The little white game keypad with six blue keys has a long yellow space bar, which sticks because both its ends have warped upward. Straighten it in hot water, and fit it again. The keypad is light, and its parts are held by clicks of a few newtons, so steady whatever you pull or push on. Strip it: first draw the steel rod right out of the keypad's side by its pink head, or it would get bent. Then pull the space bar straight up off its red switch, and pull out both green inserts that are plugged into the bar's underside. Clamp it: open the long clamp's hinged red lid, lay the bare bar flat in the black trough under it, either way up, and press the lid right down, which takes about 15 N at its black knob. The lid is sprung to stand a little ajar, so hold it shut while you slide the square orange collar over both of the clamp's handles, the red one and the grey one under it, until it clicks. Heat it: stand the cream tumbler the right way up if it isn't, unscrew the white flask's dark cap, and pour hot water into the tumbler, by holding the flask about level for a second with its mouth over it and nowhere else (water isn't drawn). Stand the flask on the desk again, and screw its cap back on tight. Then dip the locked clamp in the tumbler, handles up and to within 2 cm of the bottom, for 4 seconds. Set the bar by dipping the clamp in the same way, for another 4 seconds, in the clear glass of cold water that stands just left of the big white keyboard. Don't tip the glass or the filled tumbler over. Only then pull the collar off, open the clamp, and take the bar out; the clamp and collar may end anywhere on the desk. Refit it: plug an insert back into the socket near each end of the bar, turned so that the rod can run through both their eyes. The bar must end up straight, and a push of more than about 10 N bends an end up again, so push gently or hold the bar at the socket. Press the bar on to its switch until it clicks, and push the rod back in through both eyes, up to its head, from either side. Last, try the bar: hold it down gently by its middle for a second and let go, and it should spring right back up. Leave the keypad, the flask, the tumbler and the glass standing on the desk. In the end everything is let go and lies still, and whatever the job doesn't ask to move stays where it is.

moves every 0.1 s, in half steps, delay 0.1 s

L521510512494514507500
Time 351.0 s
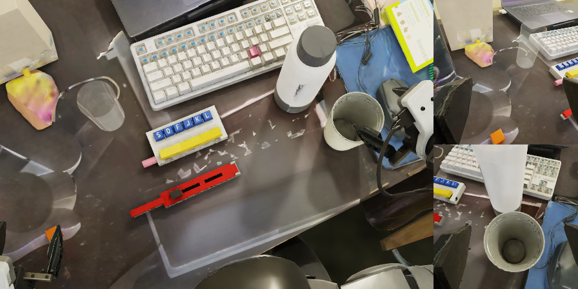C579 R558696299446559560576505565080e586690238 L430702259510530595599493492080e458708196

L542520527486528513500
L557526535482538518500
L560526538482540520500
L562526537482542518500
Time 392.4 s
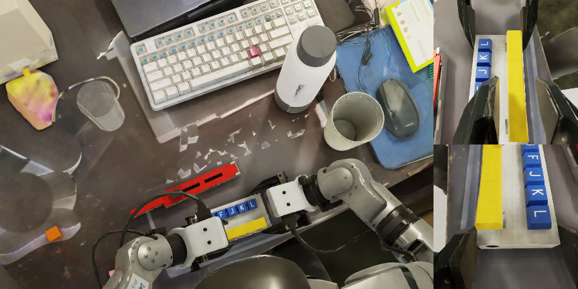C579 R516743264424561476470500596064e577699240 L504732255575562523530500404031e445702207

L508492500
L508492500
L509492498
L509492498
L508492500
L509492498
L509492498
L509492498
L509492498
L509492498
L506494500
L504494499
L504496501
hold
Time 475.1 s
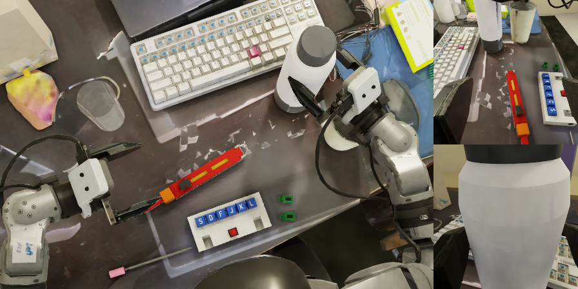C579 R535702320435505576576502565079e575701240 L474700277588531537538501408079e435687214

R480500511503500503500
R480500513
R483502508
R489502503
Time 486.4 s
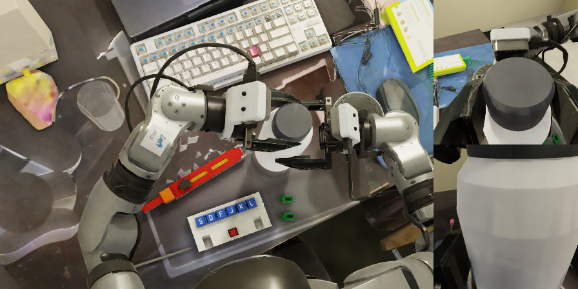C579 R521702291400501503503502600073e580694245 L528684291597526498498501400053e460684254

R496498505500538500490 L499498504500462500490
R496498505500538500490 L497498503500462500490
R496498505500540500490 L497498503500462500490
R496498505499540502490 L497498503498462499490
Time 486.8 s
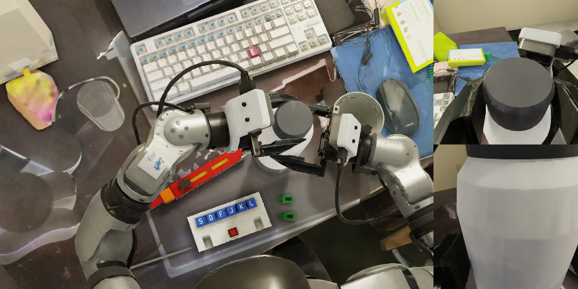C579 R521702292404502527527501596073e582694237 L528684292594526521521501402053e459688252

R499498504499540502490 L495498503498462499490
R499498504500538500490 L495498503500462500490
R499498502500534500490 L493498502500466500490
R499498504500532500490 L493498504500468500490
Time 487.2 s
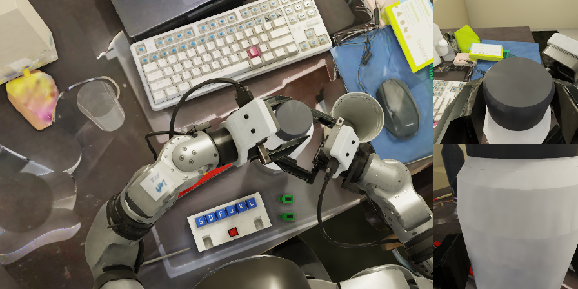C579 R522702293413502549549502587073e582695229 L528684293587527541542501409053e461693250

R499500502500528500490 L493498502500474500490
R499500502500524500490 L493500502500478500490
R498500499499514502490 L496496501500488500490
R498500499499506502490 L496492501500494500490
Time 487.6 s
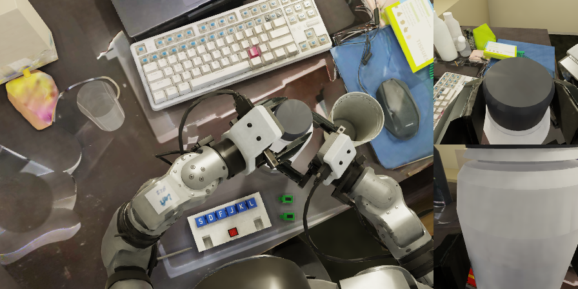C579 R522702294422503562562501578073e581696225 L528683293580527553555502417053e465696250

L496488501
L498484501
L498486501
L498494499
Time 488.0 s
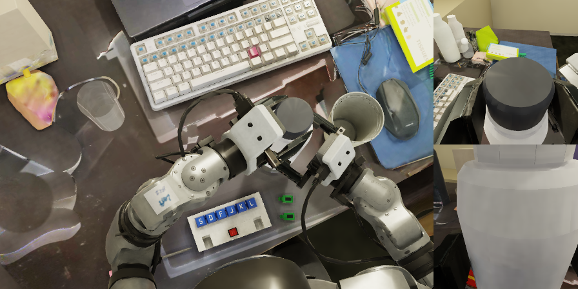C579 R522702294422503563563501578073e581696224 L527681293580526555556502417053e467695251

hold
L498504501e490498497
L498502499e490498497
hold
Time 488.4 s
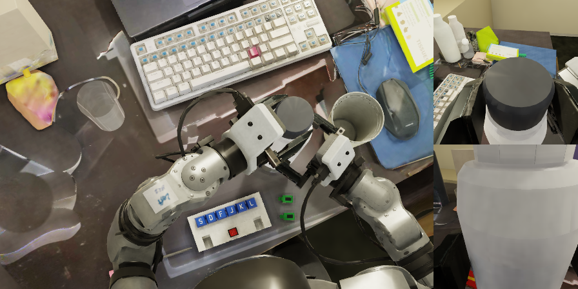C579 R522702294423503563564501577073e580696224 L527680293579526555556502417053e467694251

L501504498
L501504498
L501504498
L501504498
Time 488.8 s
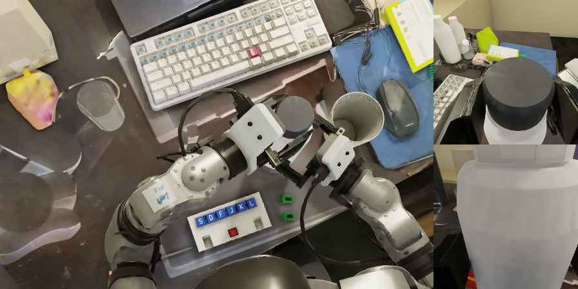C579 R522702294423502564564501577073e580696224 L527680293579526555556502417053e467694251

L501504498
L501504498
L501504498
L500504500
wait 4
L500472500
L500442500
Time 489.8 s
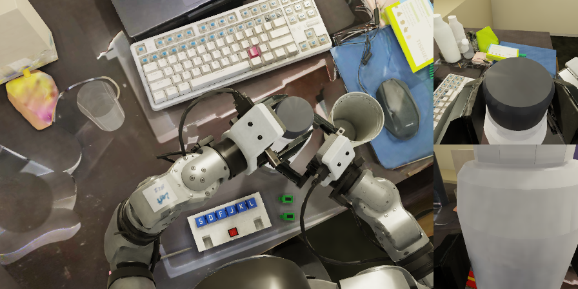C579 R522702294423502564564501577073e580696224 L527680293579526555556502417053e467693252

L496446501
L496444499
L499438498e511444528
L501446498e498450520
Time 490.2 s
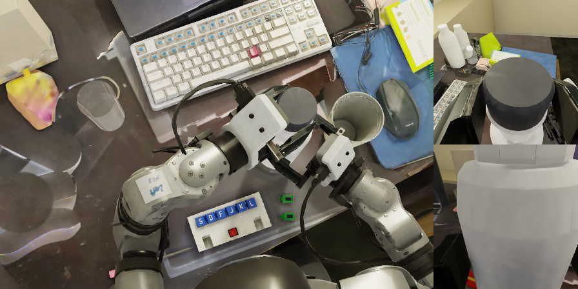C579 R522702294423502564564501577073e581696224 L527669294579526556557503418053e470687256

R501470504 L499478496
R500442508 L501494498
R503438538502504501490 L503496497
R505438568509506505490 Le476492497
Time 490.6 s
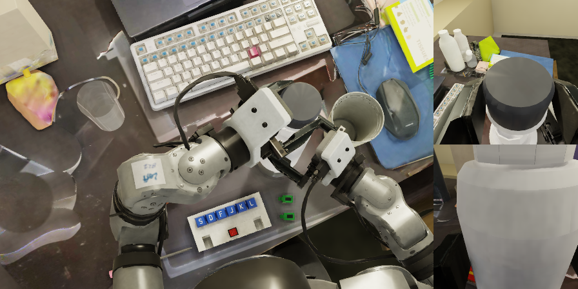C579 R522702294423509563563504577073e582695226 L527665293579527555556502417053e470681259

R506440589514508508490 L501496498e470490497
R509456569511508505490 L503498497
R520462566509510505490 L510498495
R530456571512510503490 L505496497
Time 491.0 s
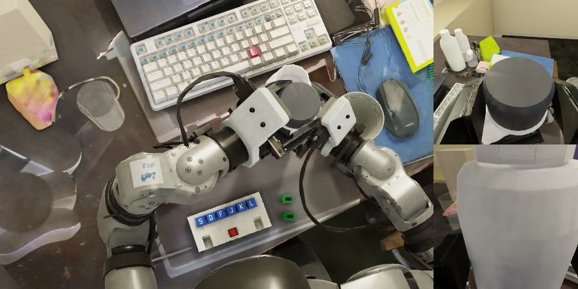C579 R522698305425509565566505575073e582695236 L527665293579527555557502418053e466680258

R538446586515514504490 L502496499e478488498
R531448565517510505490 Le472484496
R542450558515512506490 L504498499
R554446557515512504490 L509496496
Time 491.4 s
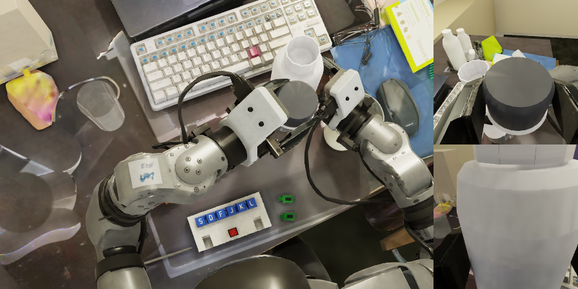C579 R527698316428511569570505571073e581694242 L526665294578527556557503418053e463679258

R567434569517516505490 L504496499
R553434555519512506490 L501496498
R555436549520512504490 L500494500e486490498
R563438549523512500490 L500494500e486490498
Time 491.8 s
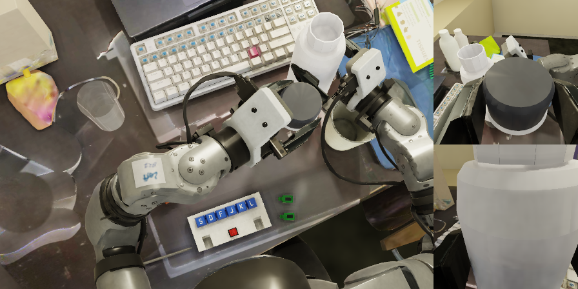C579 R536697323433512573574506567073e581693246 L527665293579527555557502418053e463679258

R579430558528516498490e497490526 L502496499
R561430547528514498490 L505496497
R565434533532514490490 L502494499
R572440523537510481490 L502494499
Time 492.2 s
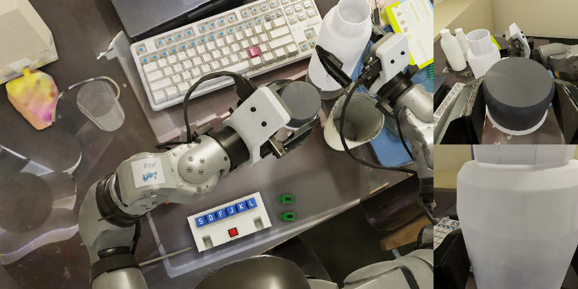C579 R546695330438511578579503562073e581692248 L527665294579527556557502418053e461678257

R583438522542512479490 L502494499
R587440515545514473490 L502494499
R583444501547512468490 L502494499
R571452485549510460490 L502494499
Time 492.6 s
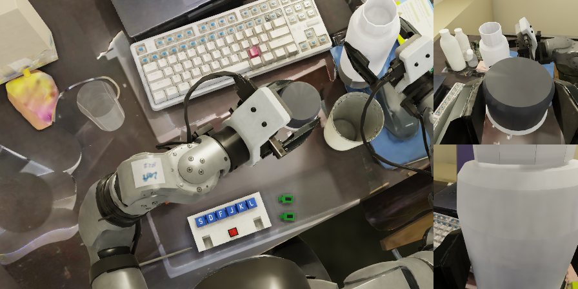C579 R558696331444510582581486557073e582691246 L527665294579527555557502418053e461678257

R556454472550508458490 L502494499
R533458459550504456490 L502494499
R523464455548504458490 L502494499
R517468455546504457490 L502494499
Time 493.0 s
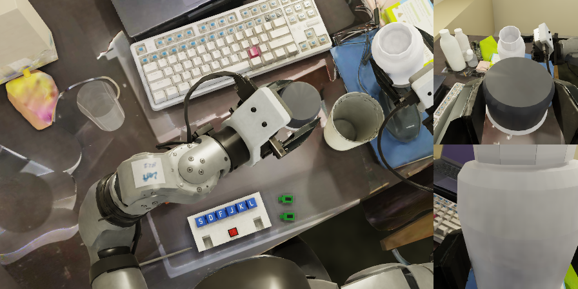C579 R568698324449508586576458549073e584691239 L527665293579527555557502418053e461678257

R515470463543504460490 L502496499
R510466478536502469490 L502496499
R511464484536500469490 L502496499
R512462489539500467490 L501496498
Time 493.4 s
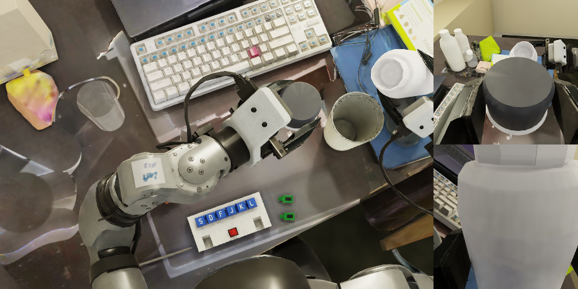C579 R570701317451508587566438543073e584692232 L527665293579527555557502418053e461678257

R510462493535500473490 L501496498
R509466496534500468490 L502496499
R510468501537498465490 L500496500
R508464502533498472490 L500496500
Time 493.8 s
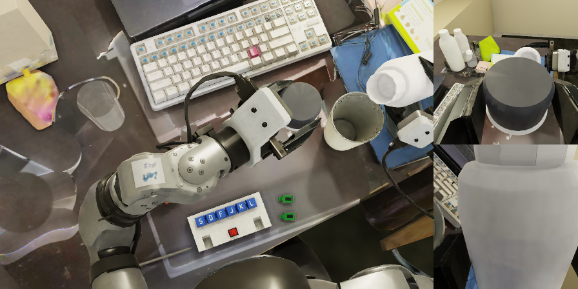C579 R571702314452507587553423535073e584693231 L527665293579527555557502418053e461678257

R505464504533498472490 L500496500
R503462503537498467490 L500496500
R505460506540498462490 L500496500
R503458505541496460490 L500496500
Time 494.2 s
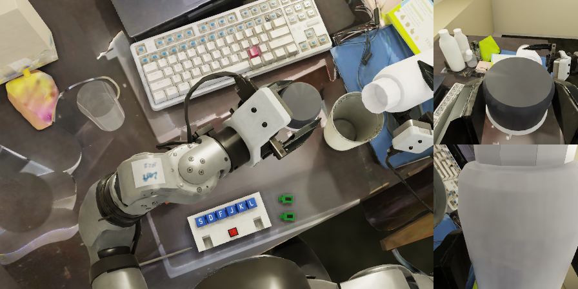C579 R572704314453507588536411527073e584693232 L527665293579527555557502418053e461678257

R501454504541496460490 L500496500
R500452506539496457490 L500496500
R498450506539496457490 L500496500
R496448505539496457490e498502508 L500496500
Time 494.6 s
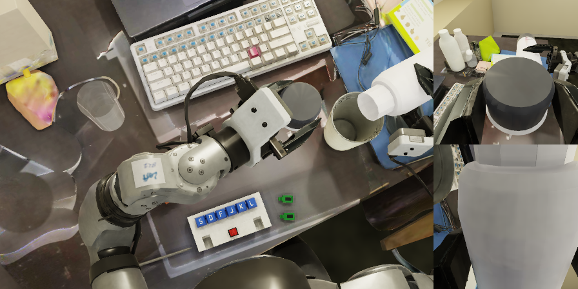C579 R573703314452507588512402515073e583693233 L527665293579527555557502418053e461678257

R496450505532496474490e498504508 L500496500
R502454507524498488490 L500496500
R502454509519498499490 L500496500
R502454509516498501490 L500496500
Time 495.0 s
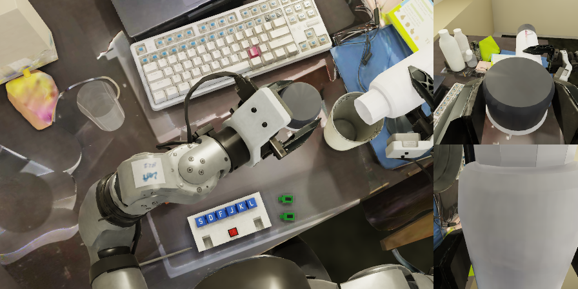C579 R572703313451508587496400506073e583694233 L527665293579527555557502418053e461678257

R502456509516500503490 L500496500
R502456509516500503490 L500496500
R502456509516500503490 L500496500
R502454509516498503490 L500496500
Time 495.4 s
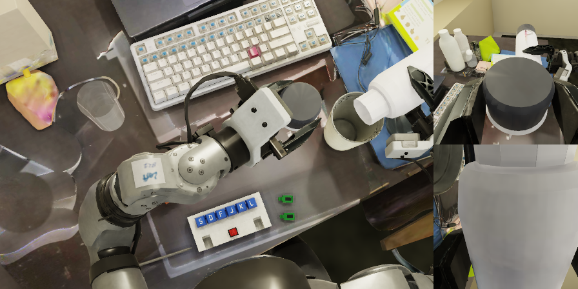C579 R572703313451508587496400506073e583694233 L527665293579527555557502418053e461678257

R502454509516500503490 L500496500
R500460506514498502490 L500496500
R501466504513500504490 L500496500
R501470504512498503490 L500496500
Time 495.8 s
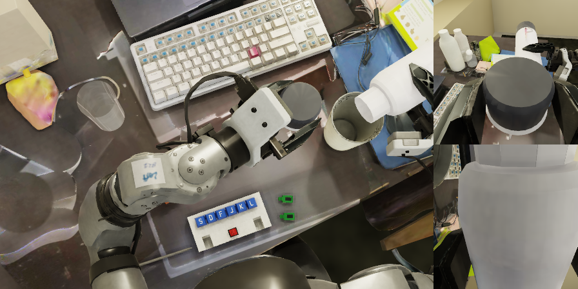C579 R572701314451506587495400504073e583694233 L527665293579527555557502418053e461678257

R503470505512500503490 L500496500
R501472504510500501490 L500496500
R501472504510500501490 L500496500
R501472504510498501490 L500496500
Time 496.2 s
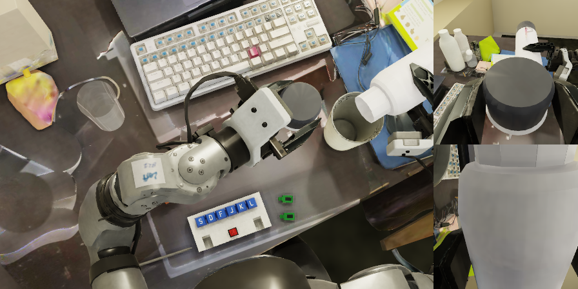C579 R572700314451505587496400503073e583694233 L527665293579527555557502418053e461678257

R503474505510500503490 L500496500
R503474505510500503490 L500496500
R501472504510500501490 L500496500
R501472504510498501490 L500496500
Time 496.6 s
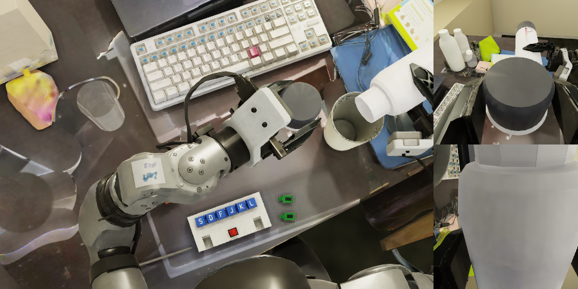C579 R572701314451505587496400504073e583694233 L527665293579527555557502418053e461678257

R501472504510498501490 L500496500
R501474504510498503490 L500496500
R501472504510500503490 L500496500
R501472504510500501490 L500496500
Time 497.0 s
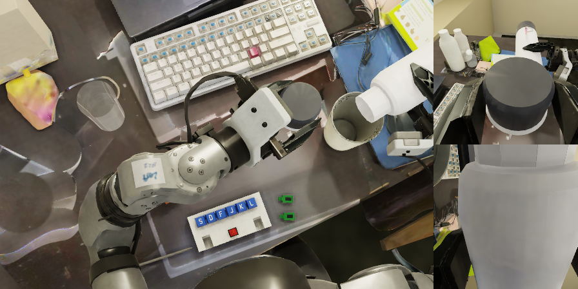C579 R572701314451505587496400504073e583694233 L527665293579527555557502418053e461678257

R501472504510498501490 L500496500
R501472504510500503490 L500496500
R503474505510500503490 L500496500
R501472504510500503490 L499496502
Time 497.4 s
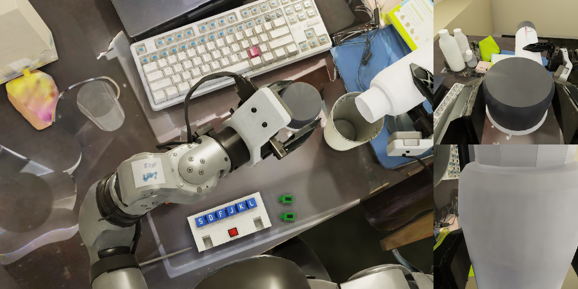C579 R572701314451505587496400504073e583694233 L527665293579527555557502418053e461678257

R501472504510498503490 L499496502
R501472504510498503490 L500496500
R501472504512500503490 L500496500
R501470504512500501490 L500496500
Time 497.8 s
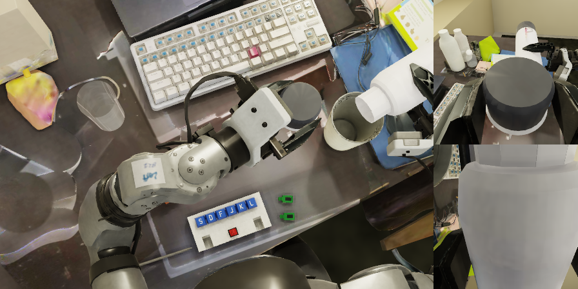C579 R572701314451506587496400504073e583694233 L527665293579527555557502418053e461678257

R499470504512498501490 L500496500
R501472504510498501490
R501472504510498501490 L500496500
R503474505510500501490 L500496500
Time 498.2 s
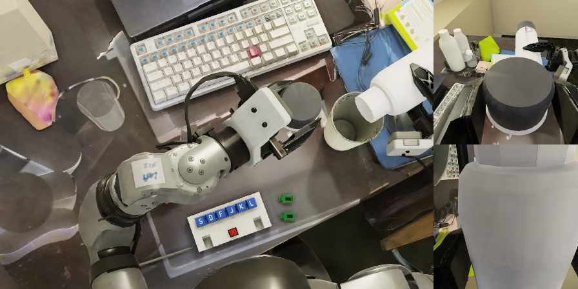C579 R572700314451505587496400503073e583694233 L527665293579527555557502418053e461678257

R501472504510500501490
R501472504510500501490 L500496500
R501474504502500515490 L500496500
R503476505494500529490 L500496500
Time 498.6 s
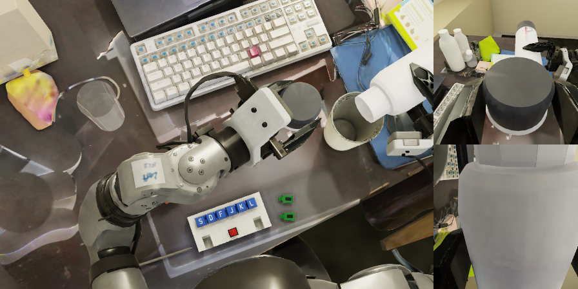C579 R572700314451505587496400504073e583694233 L527665293579527555557502418053e461678257

R505474506488500542490 L500496500
R500474506487500544490 L500496500
R498470506487500544490 L500496500
R498466506489500545490
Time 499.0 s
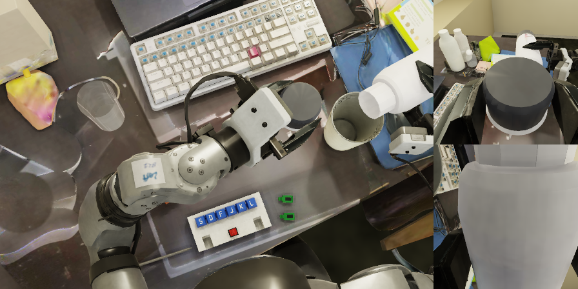C579 R573701314452506588517403516072e583694233 L527665293579527555557502418053e461678257

R494466505487498544490 L500496500
R493464504487498544490 L500496500
R488458505489498545490 L500496500
R488456505490498543490 L500496500
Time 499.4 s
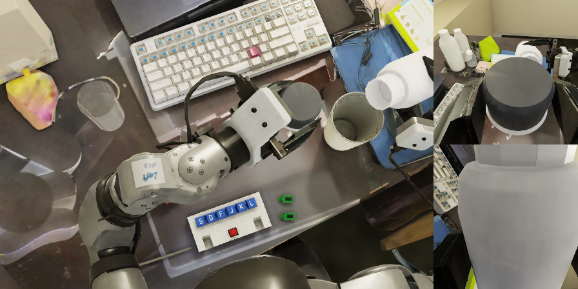C579 R573700315453506588541413528072e583694232 L527665293579527555557502418053e461678257

R484454512490496543490 L500496500
R484454518488496542490 L500496500
R481454530486496542490 L500496500
R481448538488494540490 L500496500
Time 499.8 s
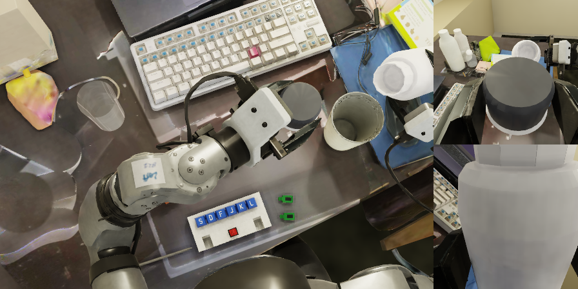C579 R572697316453505588562431537072e583693232 L527665293579527555557502418053e461678257

R478446548488492540490 L500496500
R478446554488492540490
R478450556486494540490 L499496502
R476454554485494537490 L499496502
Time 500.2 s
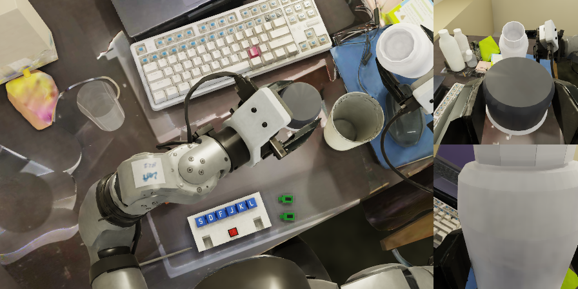C579 R568692325449504586576454547072e583692239 L527665293579527555557502418053e461678257

R463458543483492537490 L500496500
R448460535483490537490
R430466517484488533490 L500496500
R417468505488486528490 L500496500
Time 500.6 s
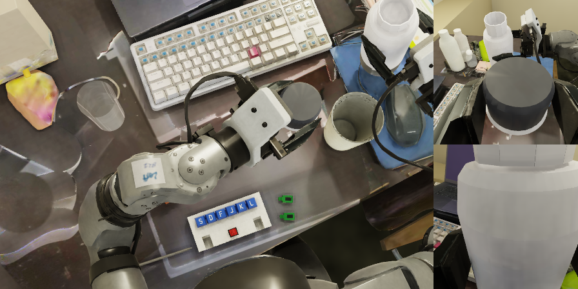C579 R561691332446506584582481554072e582691247 L527665293579527555557502418053e461678257

R426466497494488521490 L500496500
R422468488497486518490
R423470480499486516490 L500496500
R414470473501484517490
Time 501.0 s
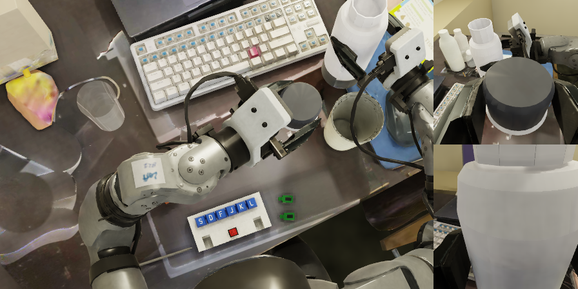C579 R549691331441509580580498560072e581692248 L527665293579527555557502418053e461678257

R441466481507488512490
R448472472509488507490 L500496500
R448476462512488503490
R431480449513484504490
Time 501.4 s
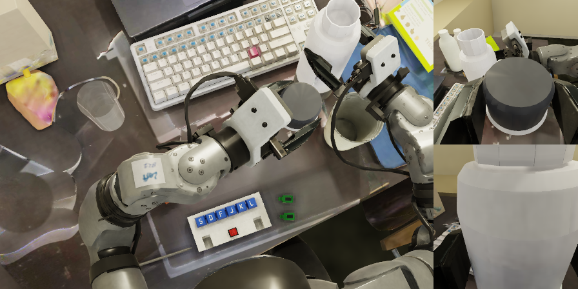C579 R539692326436510576577505564072e579694247 L527665293579527555557502418053e461678257

R446472464515486504490
R451470461516488503490
R453474453516488503490
R444480440514486502490e489520474
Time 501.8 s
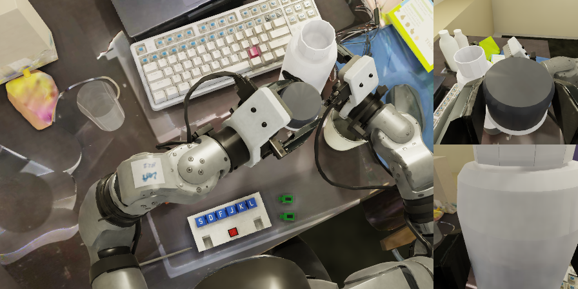C579 R530694318431509571572506569072e579696243 L527665293579527555557502418053e461678257

R454480437513486504490e492518464
R469478435516490503490
R483478430516490503490
R483474429518490503490
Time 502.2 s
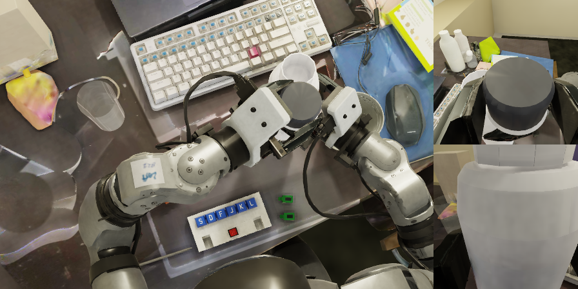C579 R524697306427510567568507573072e578698235 L527664293579527555557502418053e461678257

R484472433517490505490
R485476437517492505490
R486486461517494505490
R489494480517494505490
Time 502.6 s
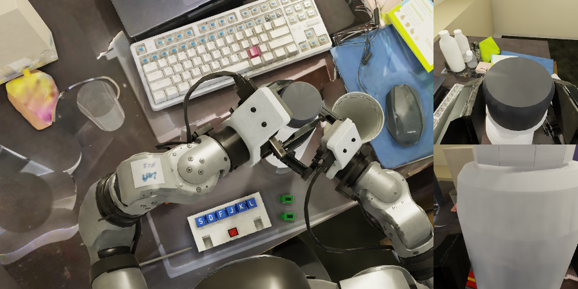C579 R523698295425510565566506575072e579698225 L527664293579527555557502418053e461678257

R491500495515496504490
R494510498512498503490
R492514498510496503490
R492512498512496503490
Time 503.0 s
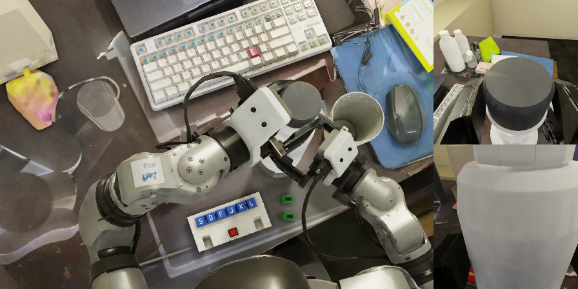C579 R523702294424508565565505576073e577699222 L527664293579527555557502418053e461678257

R492506498510496503490 L500514500
R494504498506498500490 L500526500
R495502496 L500532500
R495502496 L502524501
